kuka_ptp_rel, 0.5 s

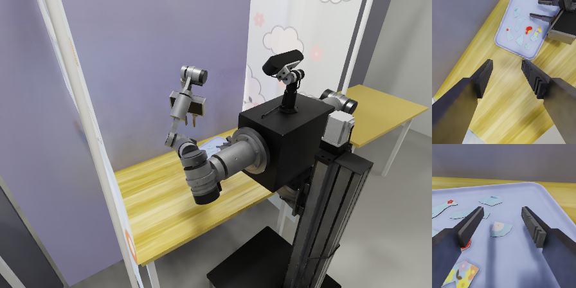R joints 96 -121 -78 -85 -14 24 -19, 525 -170 44, 88 1 -47, 0 -100 -1, 48. L joints -153 -111 130 -81 -29 120 -4, 490 66 297, 24 -19 -95, -83 -54 -10, 36. Camera -445 691 940, 63 -53 -56, -65 -76 0

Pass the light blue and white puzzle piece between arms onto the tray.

R: PTP_REL {A1 0.12, A2 0.87, A3 -2.22, A4 -1.45, A5 -2.23, A6 2.19, A7 3.50}
R: GRIP(48.3)
L: PTP_REL {A1 -0.25, A2 -1.67, A3 -2.79, A4 0.05, A5 2.33, A6 2.33, A7 1.73}
L: GRIP(36.1)
